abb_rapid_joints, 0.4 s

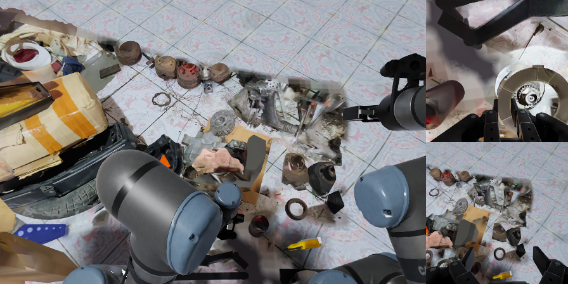R joints -73 -54 -112 -78 82 16, 374 -362 669, 47 0 -88, -1 -100 -1, 88. L joints -126 -122 -135 -13 90 -208, 253 -50 128, -1 0 -100, 14 99 0, 22. Camera -16 -6 1248, 48 1 -88, 2 -100 1
T_ROB_R: MoveAbsJ [-72.8,-53.8,-111.6,-77.5,82.0,15.7], vmax, fine, tool0;
T_ROB_R: g_MoveTo 87.6;
T_ROB_L: MoveAbsJ [-126.0,-121.8,-135.1,-13.1,89.8,-208.2], vmax, fine, tool0;
T_ROB_L: g_MoveTo 22.2;

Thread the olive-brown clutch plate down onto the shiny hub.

T_ROB_L: MoveAbsJ [-126.1,-123.3,-134.7,-11.9,89.7,-208.3], vmax, fine, tool0;
T_ROB_L: g_MoveTo 9.3;
